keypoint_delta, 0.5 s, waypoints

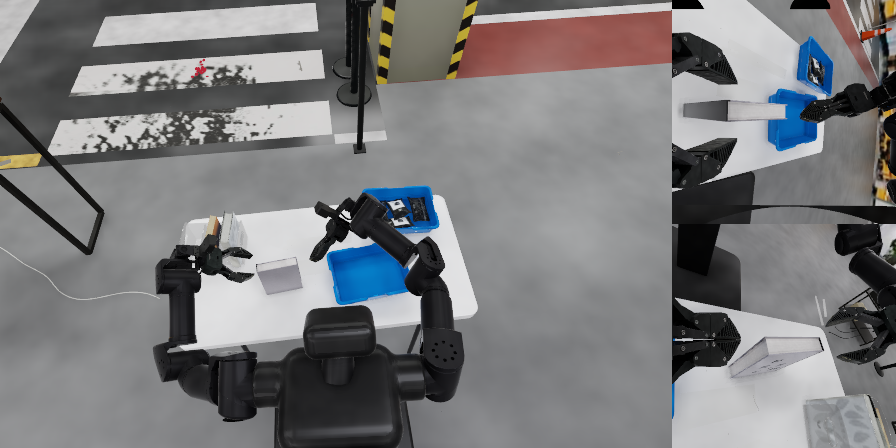R -105 1218 651, -59 69 -42, -19 39 90, 0. L -330 1202 612, 79 59 17, 21 0 -98, 74. Camera 1443, -2 84 55, 100 2 0

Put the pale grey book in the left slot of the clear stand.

R500500500 L570555517496499508507499480
